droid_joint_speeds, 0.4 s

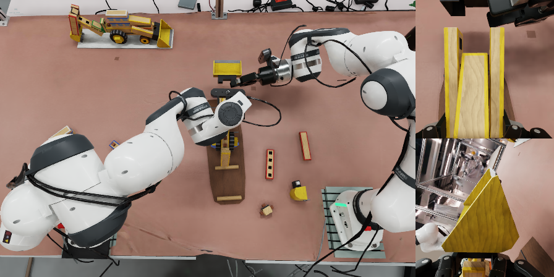R joints 18 43 4 -106 93 102 -79, 493 -53 139, -20 97 -10, 34 -3 -94, 41. L joints -101 36 42 -115 -6 153 -61, 366 -20 97, 39 -1 -92, -3 -100 0, 68. Camera -49 27 1057, 31 3 -95, 0 -100 -3

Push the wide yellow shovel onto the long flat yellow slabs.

[0.03, -0.05, 0.00, -0.10, 0.01, 0.02, -0.06, 0.99, 0.00, 0.00, 0.00, 0.00, 0.00, 0.00, 0.00, 0.68]
